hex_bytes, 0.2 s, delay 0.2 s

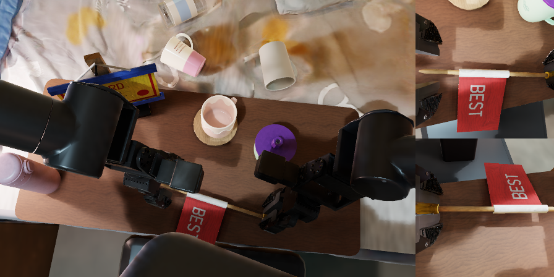R 134 812 32, -38 90 -23, 27 34 90, 14. L -79 775 102, 26 96 -7, -27 0 -96, 39. Camera 925, 0 97 26, 100 0 0

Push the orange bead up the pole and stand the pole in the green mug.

800800800800800800FFF6C77E37BD8047EB7D473A
